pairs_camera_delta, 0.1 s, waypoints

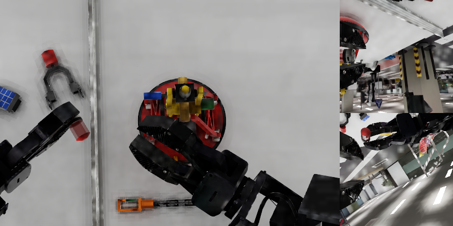R -38 33 800, -84 -53 11, 31 -63 -71, 37. L -170 3 905, 65 -62 45, 28 -35 -89, 27. Camera 1071, 0 -25 -97

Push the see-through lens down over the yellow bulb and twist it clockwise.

R: position x=-10 y=+17 z=+26 rotation rx=-13.7 ry=-4.3 rz=+6.8 grip=+1 | L: position x=+32 y=-11 z=-1 rotation rx=-4.5 ry=+6.9 rz=-13.0 grip=-27
